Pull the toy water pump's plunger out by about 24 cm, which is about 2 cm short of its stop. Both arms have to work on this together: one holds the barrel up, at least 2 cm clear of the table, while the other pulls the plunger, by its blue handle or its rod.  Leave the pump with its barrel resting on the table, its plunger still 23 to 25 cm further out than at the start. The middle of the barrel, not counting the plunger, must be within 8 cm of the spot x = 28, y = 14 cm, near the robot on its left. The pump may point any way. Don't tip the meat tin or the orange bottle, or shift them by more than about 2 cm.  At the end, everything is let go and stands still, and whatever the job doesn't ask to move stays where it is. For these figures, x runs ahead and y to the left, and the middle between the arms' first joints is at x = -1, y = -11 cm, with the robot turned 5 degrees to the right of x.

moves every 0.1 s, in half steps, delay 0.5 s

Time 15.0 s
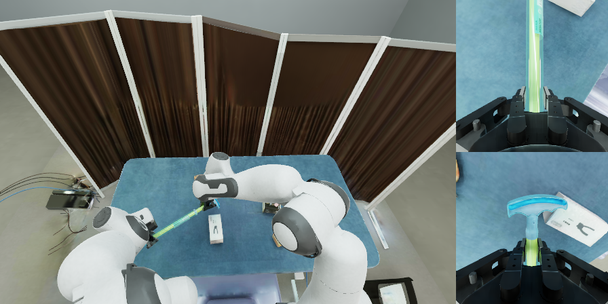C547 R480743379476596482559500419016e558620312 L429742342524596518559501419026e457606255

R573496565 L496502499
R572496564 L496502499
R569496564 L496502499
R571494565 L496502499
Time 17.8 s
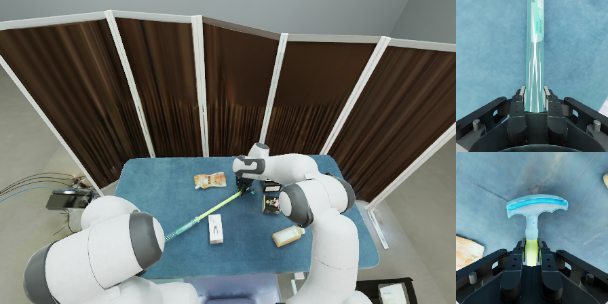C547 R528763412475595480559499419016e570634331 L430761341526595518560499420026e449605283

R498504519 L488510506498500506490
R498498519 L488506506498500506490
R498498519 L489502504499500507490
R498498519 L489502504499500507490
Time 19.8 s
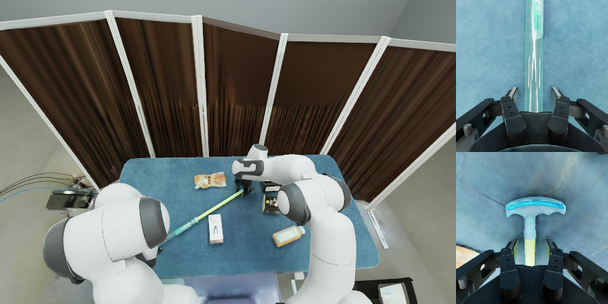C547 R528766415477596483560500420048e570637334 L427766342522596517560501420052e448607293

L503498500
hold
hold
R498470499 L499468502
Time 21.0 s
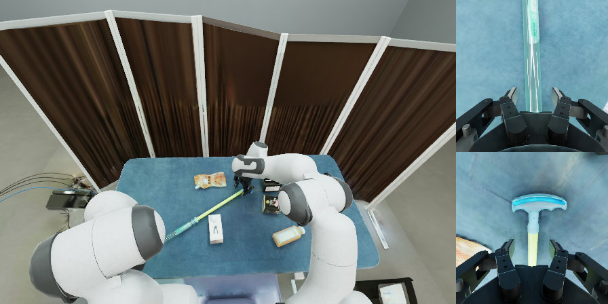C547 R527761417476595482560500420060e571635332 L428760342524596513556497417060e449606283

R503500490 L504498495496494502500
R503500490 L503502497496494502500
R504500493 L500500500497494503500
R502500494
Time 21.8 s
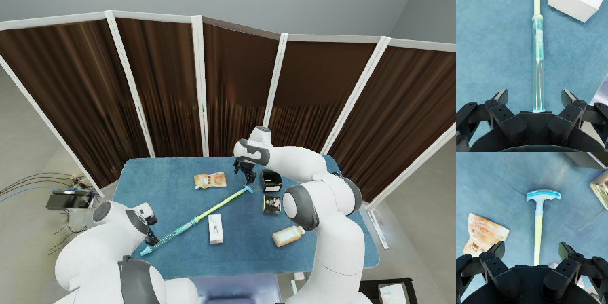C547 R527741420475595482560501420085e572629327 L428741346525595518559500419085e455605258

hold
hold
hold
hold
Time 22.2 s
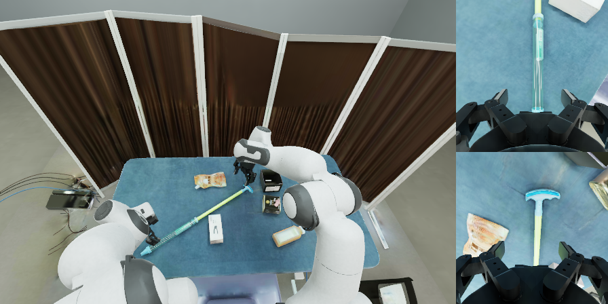C547 R527741420475595482559500420085e572629327 L428741346524596517560499420085e455605258

hold
hold
hold
hold
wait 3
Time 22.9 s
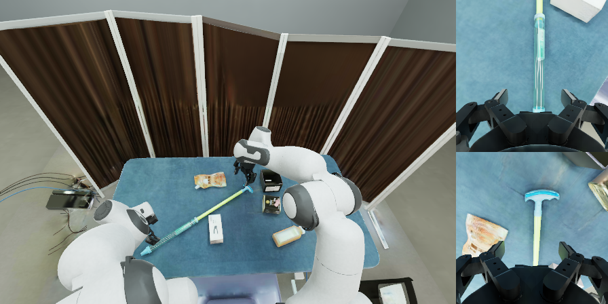C547 R527742420476595482560500420085e571629327 L428740347524596518560500420085e456605258

hold
hold
hold
hold
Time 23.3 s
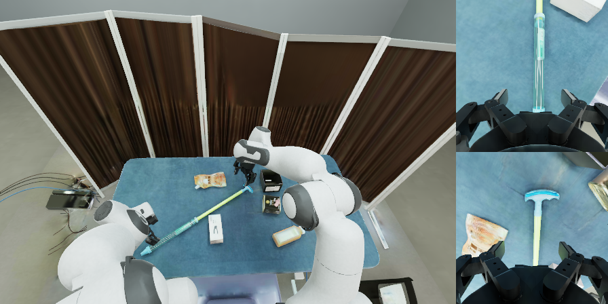C547 R527742420476595482560500420085e571629327 L428741347523596518560500420085e456605258

hold
hold
hold
hold
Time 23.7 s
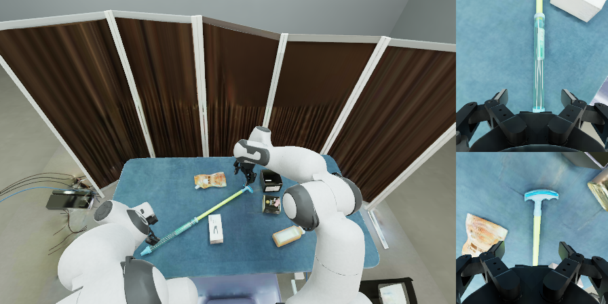C547 R527741420476595482560500420085e571629327 L428741347523596518560500420085e456605258

done
